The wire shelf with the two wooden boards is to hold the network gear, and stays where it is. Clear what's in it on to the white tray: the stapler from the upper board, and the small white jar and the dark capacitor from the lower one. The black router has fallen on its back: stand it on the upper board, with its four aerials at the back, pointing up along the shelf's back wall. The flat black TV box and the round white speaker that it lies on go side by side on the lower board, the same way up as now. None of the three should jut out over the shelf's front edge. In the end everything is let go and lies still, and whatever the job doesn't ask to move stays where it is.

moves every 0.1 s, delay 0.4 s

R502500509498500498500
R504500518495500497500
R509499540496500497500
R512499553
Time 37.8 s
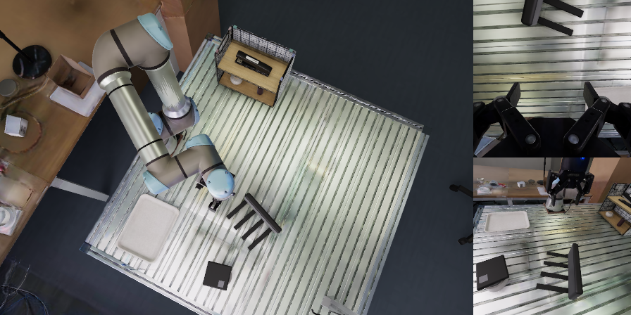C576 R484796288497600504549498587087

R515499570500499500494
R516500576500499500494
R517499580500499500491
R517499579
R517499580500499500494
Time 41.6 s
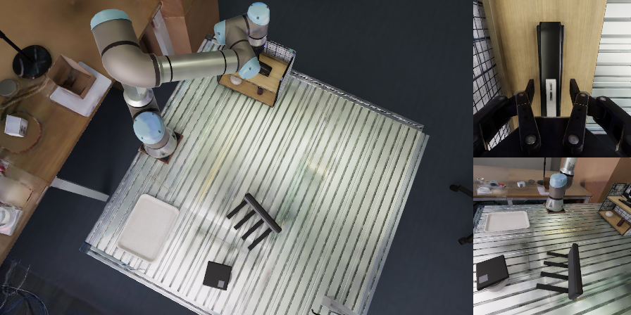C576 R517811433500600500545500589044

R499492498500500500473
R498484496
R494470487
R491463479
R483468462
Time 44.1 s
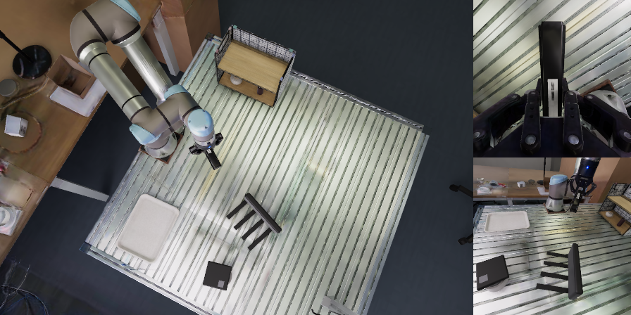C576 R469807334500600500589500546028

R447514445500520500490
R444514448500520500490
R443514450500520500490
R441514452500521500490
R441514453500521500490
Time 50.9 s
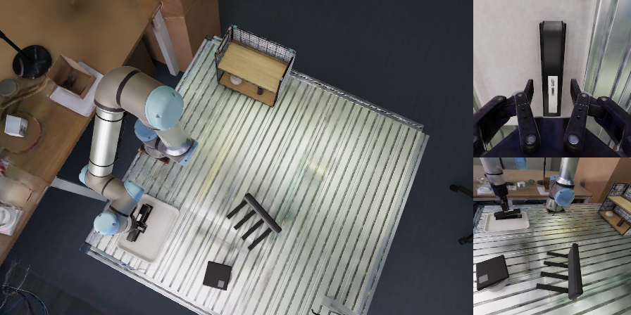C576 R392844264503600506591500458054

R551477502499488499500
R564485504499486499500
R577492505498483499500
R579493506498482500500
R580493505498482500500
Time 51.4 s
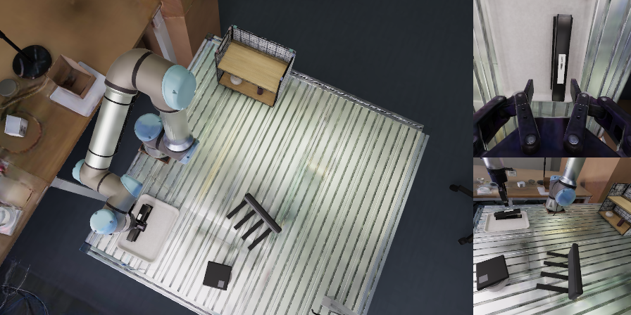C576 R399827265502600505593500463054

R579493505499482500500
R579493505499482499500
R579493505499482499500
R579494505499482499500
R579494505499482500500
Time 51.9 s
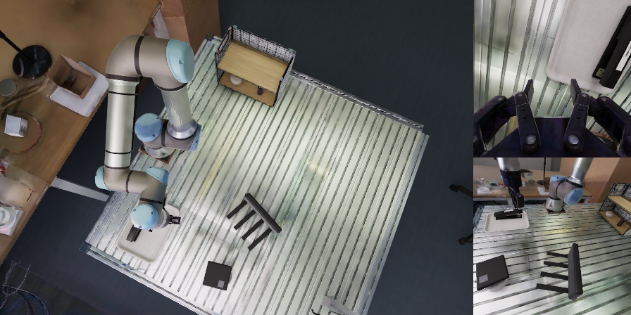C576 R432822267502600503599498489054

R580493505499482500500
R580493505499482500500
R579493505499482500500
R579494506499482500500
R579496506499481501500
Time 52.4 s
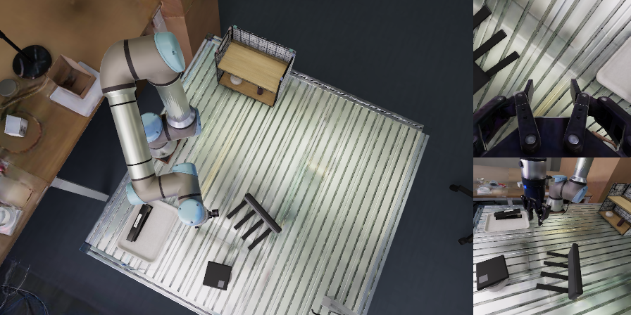C576 R468819269502600503599498517054

R579498506499480501500
R571504505499480501500
R563509505499480500500
R540515503499484501500
R524517502499488501500
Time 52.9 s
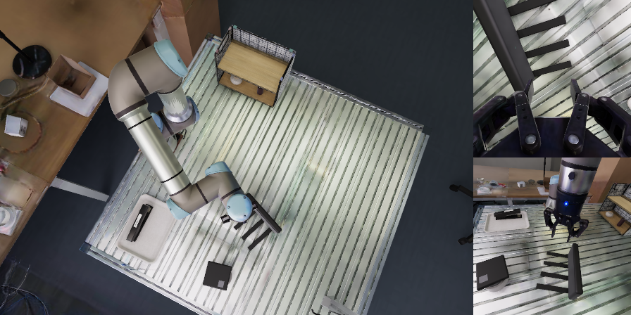C576 R504816271501600501590498544054

R508512501500494501500
R504506501
hold
hold
hold
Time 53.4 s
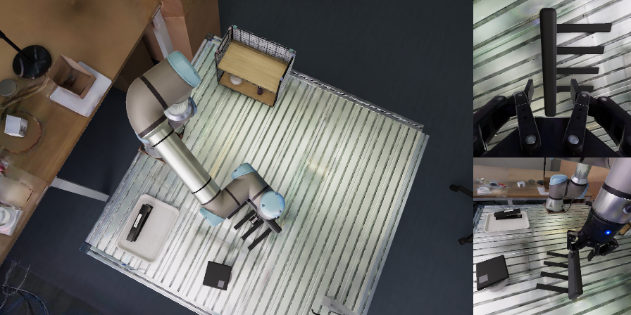C576 R524821272500600500576500565054

R500508500
R500516500
R500529500
R500537500
R500534500
R500525500
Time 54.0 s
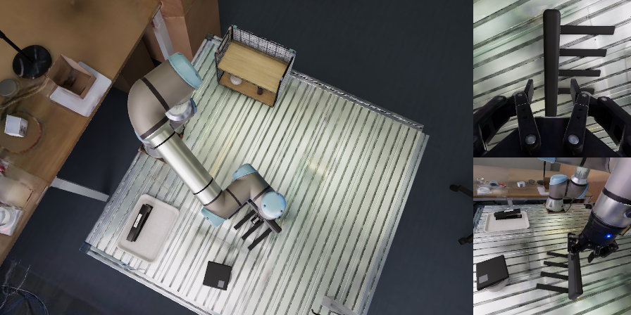C576 R525823272500600500575500566054

R500511500500501500460
R500505501500501500460
R500500500500501500460
R500500500500500500463
R500500500500500500473
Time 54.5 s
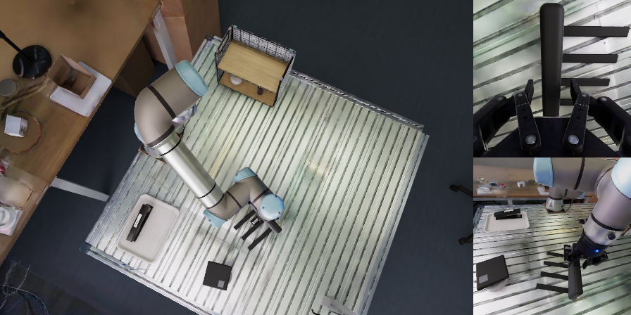C576 R525835272500600500575500566054

R500500500500500500473
R500491500500502499473
R500482500501504499490
R499462505503512498490
R498449510505518498490
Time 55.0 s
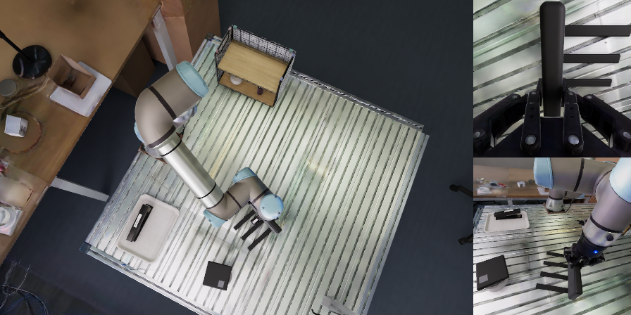C576 R525836272500600500575500566027

R493447525509527497490
R489455536512531497490
R485471550516536498490
R484481557518537499490
R482489562520537501490
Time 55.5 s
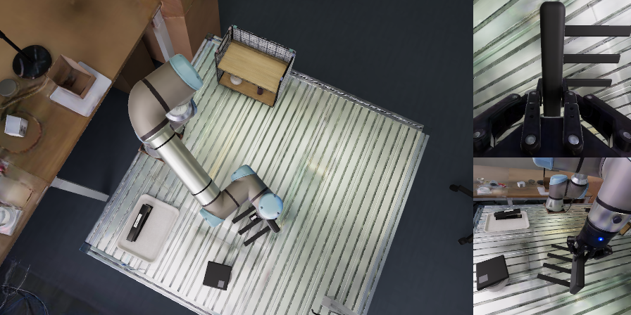C576 R524824275502600505585496553027

R482488561521536502490
R482489561522536504490
R482488561522536505490
R482489561523534508490
R482488561524533510490
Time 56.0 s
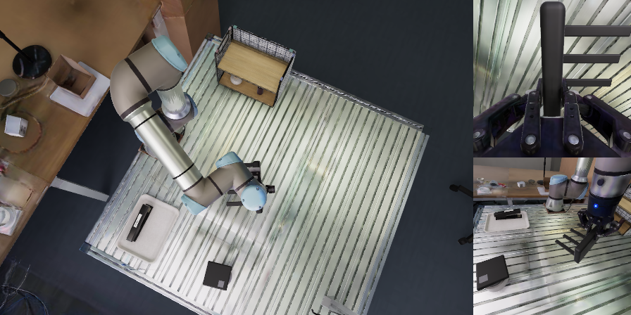C576 R519813296511596525599487503027

R483489561526531512490
R483488561526531513490
R482488561527529514490
R482488561527528516490
R484490562528526517490
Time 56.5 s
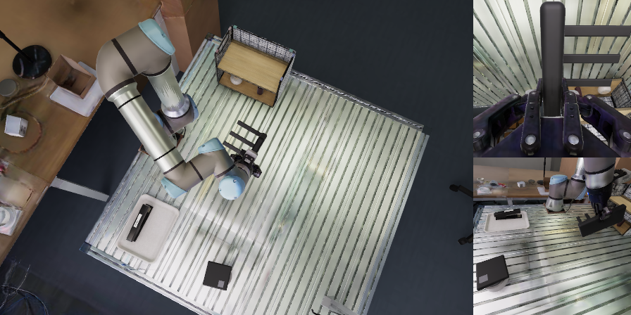C576 R510808327524583551583510445027

R486490563528525519490
R490492567529522520490
R494493569530520521490
R501496574530518521490
R506497576530517521490
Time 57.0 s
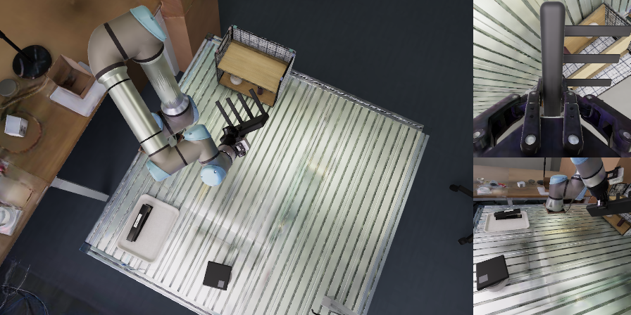C576 R503803352532565569550550429027

R512500571526512518490
R516502563522509516490
R515503544514505510490
R511503531510503507490
R505502513504501502490
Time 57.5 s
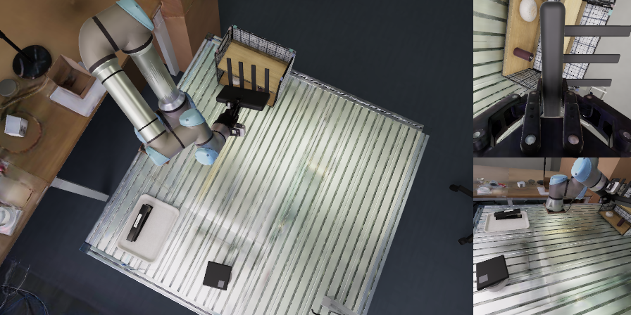C576 R501801384539541582506588453027

R502501506
hold
hold
hold
R503501506
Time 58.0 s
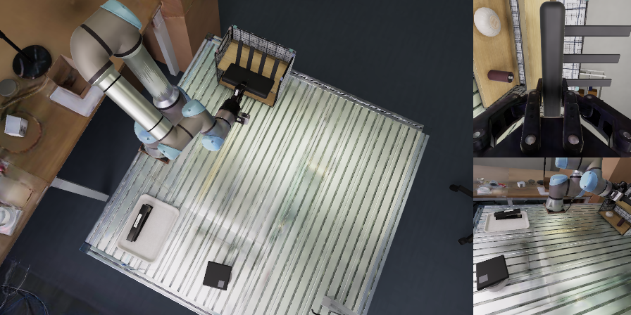C576 R507802403541528587488596475027

R505503512
R508505520
R510505523
R510506525
R510506525
R509506523
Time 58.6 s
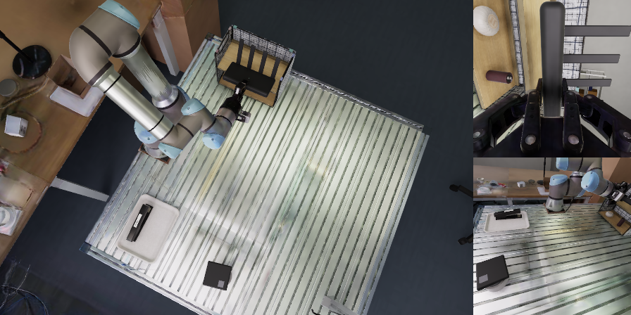C576 R508802406541528587489596475027

R509505522
R507506520
R507506519
R506507516
R505507514
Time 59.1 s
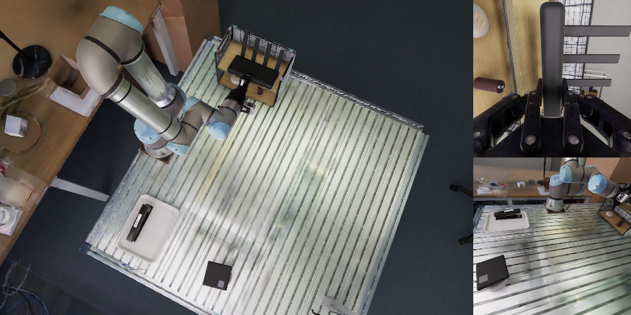C576 R513805416541528587489596475027

R503504508500500500514
R501501503500500500512
R500499500500500500512
R500499500500500500507
R499499496497500502500
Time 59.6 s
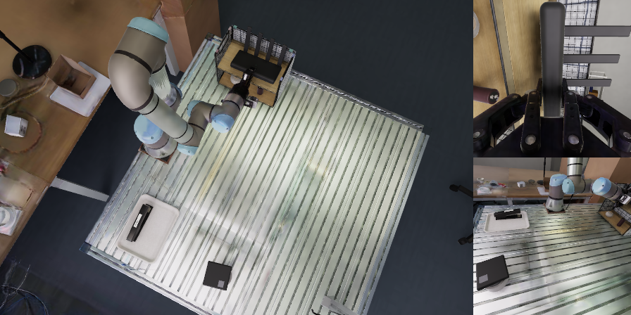C576 R516808424541528587488596475027

R497499493494500503500
R493499485490500504500
R491500480489500504500
R490500478490500504500
R492500480493500503500
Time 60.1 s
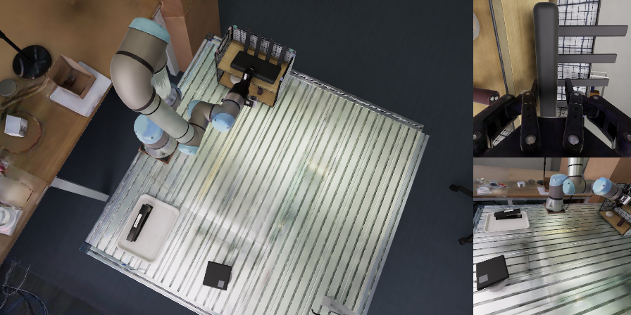C576 R515808423541530586487595473039

R495500488497500502500
R498500494
hold
hold
hold
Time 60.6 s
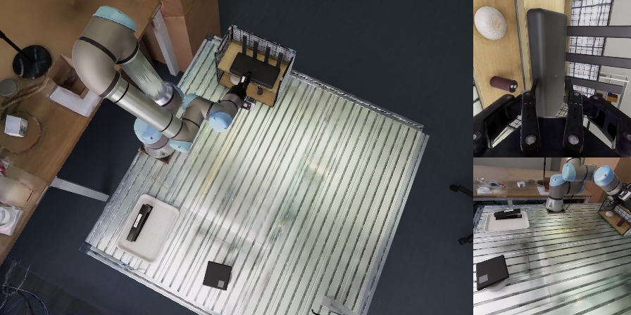C576 R512808415538543581481590461039

hold
R503500506
R506500513
R509500520
R509501522
R509501520
R507501518
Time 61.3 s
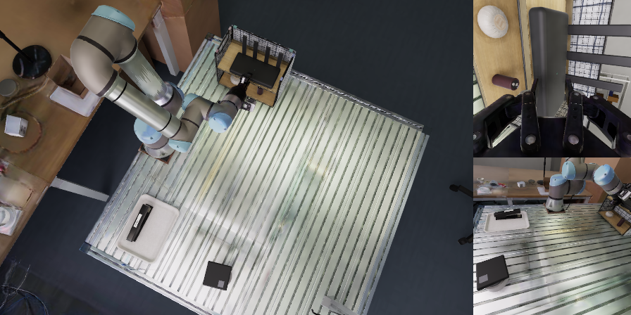C576 R512808416538544581481590460039

R504500510
R502500505
hold
hold
hold
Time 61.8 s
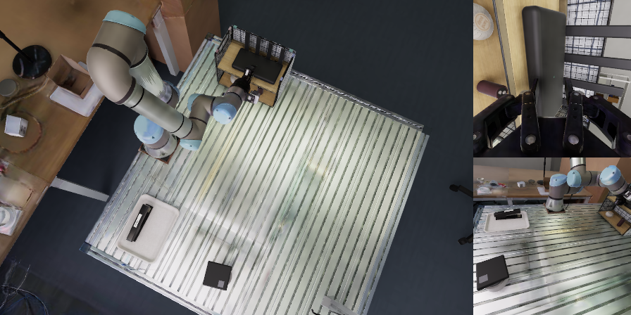C576 R516808424538544581481590461039

hold
R496499492
R492499485
R487498475
R485499472501501502500
R485500473503503507508
R486501479504504511508
R485507487507507519521
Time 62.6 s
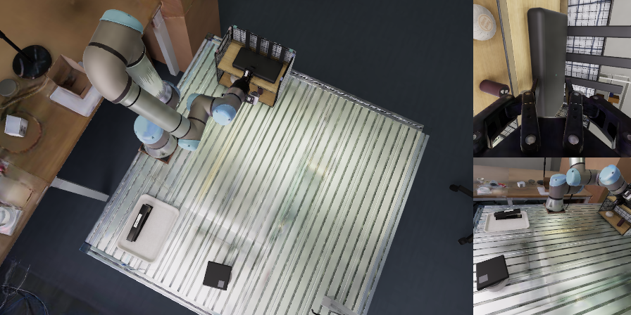C576 R514808421538544581481590460039

R484513491509509526513
R482523497512513535524
R482528501512514539513
R482535505511516541520
R483539506511516541509
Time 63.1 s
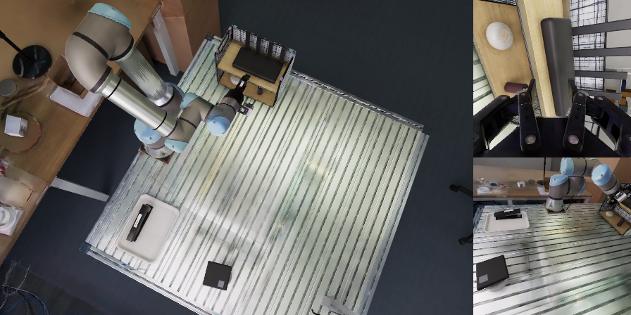C576 R507809412535545582463587468053

R485544510509516540513
R486547512509516540505
R488546515507514536506
R490543514506513532500
R493531511504509523500
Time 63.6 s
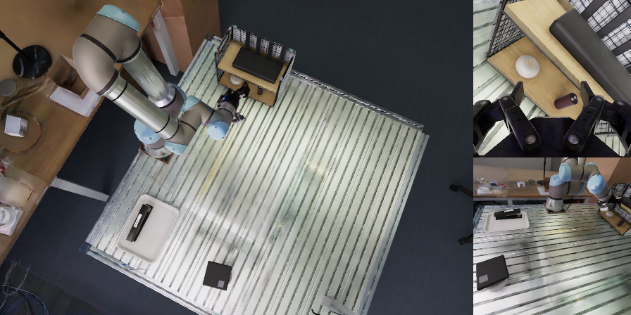C576 R500823413526549583415552496080

R495522508502507516500
R497510504501503507500
R499505502500501503500
hold
hold
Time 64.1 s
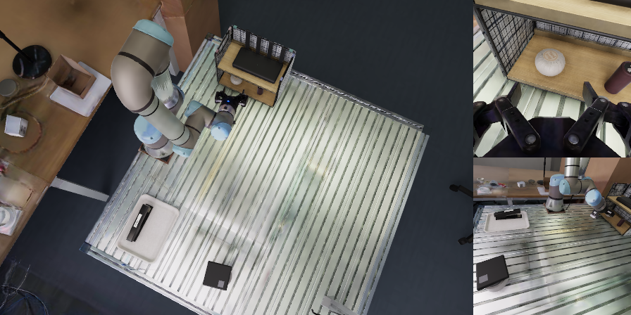C576 R495841418518551584402505518086

hold
hold
R500502507
R501504513
R503508527
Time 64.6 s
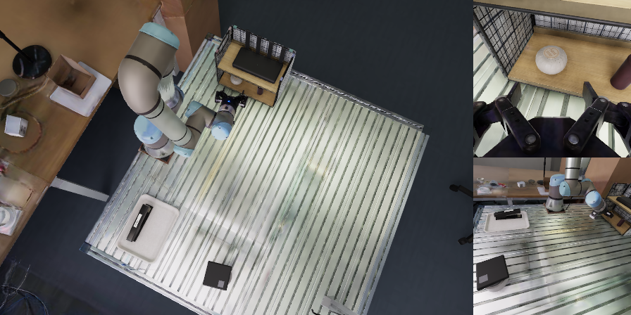C576 R495843419517552584402500520086

R505511535
R506511539
R507508535
R505504526
R503503520
R502501509501500500460
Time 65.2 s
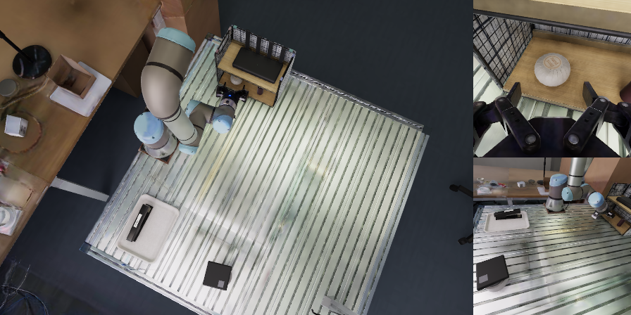C576 R496846427517552584402500520086

R501501504501500500460
R500499500501500500460
R500500500500500500460
R500500500500500500460
R500500500500500500460
